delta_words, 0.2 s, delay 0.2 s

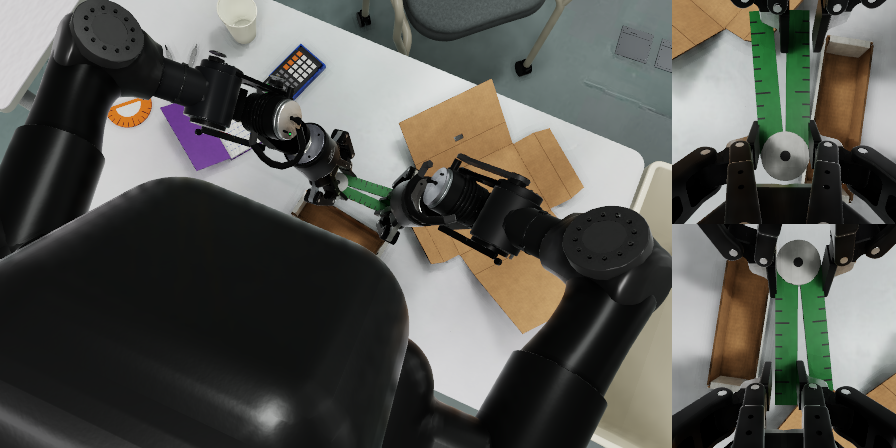R 86 941 185, -29 95 12, 40 0 92, 23. L 17 948 229, 39 90 -17, -39 -1 -92, 41. Camera 1047, 0 99 16, 100 0 0

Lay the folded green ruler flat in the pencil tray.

R right 8 up 1 near 3 tipaway 0 close 1 L right 1 near 2 tipaway 0 close 15
